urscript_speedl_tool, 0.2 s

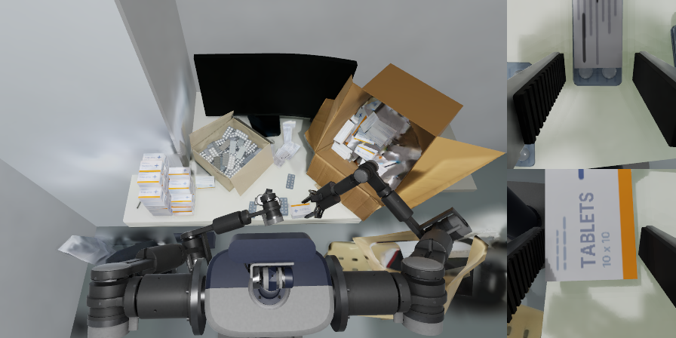R 229 1257 496, -49 87 -6, -11 0 99, 63. L 64 1270 530, 4 94 33, 99 0 -13, 48. Camera 1283, 0 87 49, 100 0 0

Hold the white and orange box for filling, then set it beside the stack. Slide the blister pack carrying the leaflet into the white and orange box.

speedl(in_tool([0.000, 0.008, 0.004, 0.00, 0.00, 0.00]), a=5) # right
rq_move(42) # right
speedl(in_tool([0.003, 0.010, -0.002, 0.00, 0.00, 0.00]), a=5) # left
rq_move(93) # left
